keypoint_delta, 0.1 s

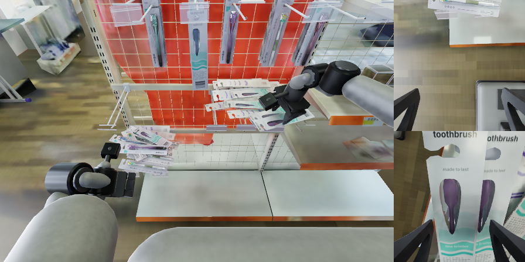R 286 444 506, -7 99 13, -34 -15 93, 61. L -249 541 296, -8 89 44, 100 9 0, 89. Base. Camera 1296, 0 72 70, 100 0 0

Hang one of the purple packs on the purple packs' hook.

R502505499500500495497499503 L500500500 B500500500
